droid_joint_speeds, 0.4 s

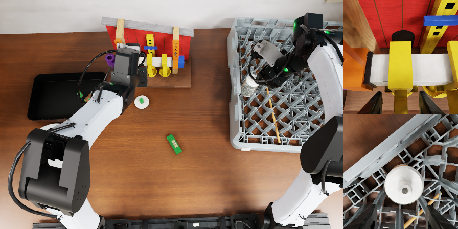R joints -9 116 105 -67 -16 -54, 442 -277 147, 24 24 -94, 71 -70 1, 46. L joints -15 109 71 -4 -11 -9, 504 137 115, 74 -3 -67, -4 -100 0, 35. Camera 70 27 792, 36 -1 -93, -4 -100 0

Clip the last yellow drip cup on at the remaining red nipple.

[0.00, 0.00, 0.00, 0.00, 0.00, 0.00, 0.52, -0.09, -0.33, -0.16, -0.19, -0.07, -0.07, 0.62]
